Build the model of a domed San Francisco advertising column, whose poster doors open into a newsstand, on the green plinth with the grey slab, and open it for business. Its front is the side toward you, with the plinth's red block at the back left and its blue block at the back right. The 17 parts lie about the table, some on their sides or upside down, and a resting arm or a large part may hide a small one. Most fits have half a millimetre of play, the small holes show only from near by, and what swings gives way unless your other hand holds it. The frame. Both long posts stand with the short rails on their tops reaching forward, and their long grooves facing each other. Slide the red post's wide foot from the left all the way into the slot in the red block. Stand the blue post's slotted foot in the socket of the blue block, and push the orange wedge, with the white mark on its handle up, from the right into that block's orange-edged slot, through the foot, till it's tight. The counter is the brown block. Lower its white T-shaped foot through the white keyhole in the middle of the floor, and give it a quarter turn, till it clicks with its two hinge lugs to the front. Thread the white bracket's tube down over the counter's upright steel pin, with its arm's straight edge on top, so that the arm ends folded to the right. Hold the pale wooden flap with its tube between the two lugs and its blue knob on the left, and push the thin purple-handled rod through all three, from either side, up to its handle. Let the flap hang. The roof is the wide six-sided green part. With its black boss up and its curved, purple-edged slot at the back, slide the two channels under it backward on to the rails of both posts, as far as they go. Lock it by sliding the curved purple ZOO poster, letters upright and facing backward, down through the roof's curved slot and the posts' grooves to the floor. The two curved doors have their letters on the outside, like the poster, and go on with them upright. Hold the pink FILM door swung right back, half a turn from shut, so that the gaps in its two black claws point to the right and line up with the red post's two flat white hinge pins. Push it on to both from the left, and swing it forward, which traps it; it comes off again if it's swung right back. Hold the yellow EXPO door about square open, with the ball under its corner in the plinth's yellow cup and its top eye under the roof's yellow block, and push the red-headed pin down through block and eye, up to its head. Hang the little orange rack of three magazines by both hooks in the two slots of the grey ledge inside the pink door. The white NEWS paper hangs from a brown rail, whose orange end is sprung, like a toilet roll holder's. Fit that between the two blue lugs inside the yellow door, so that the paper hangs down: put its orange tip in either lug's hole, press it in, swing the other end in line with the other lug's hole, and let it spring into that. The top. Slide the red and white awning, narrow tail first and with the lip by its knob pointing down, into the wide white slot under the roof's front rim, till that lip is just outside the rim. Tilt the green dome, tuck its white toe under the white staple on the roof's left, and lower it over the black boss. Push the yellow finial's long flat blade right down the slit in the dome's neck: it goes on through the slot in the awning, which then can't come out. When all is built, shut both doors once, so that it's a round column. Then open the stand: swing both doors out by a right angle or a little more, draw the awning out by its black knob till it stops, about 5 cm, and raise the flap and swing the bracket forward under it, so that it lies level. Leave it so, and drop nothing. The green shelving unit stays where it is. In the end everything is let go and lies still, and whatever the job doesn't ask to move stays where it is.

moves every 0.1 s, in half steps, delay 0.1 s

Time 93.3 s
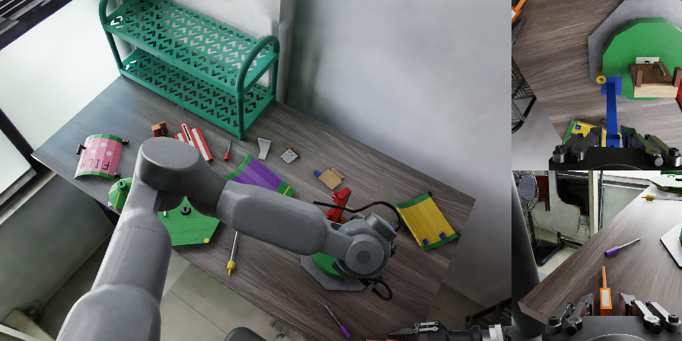C559 R581766288412546508510501600034e623666223 L570728341532587538430495571025e458657341

R500500500500500500466
R500500500500500500478
R500500500500500500488
R500500500500500500488
R500500500500500500488
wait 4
R503470504500504500490 L489508496491492497480
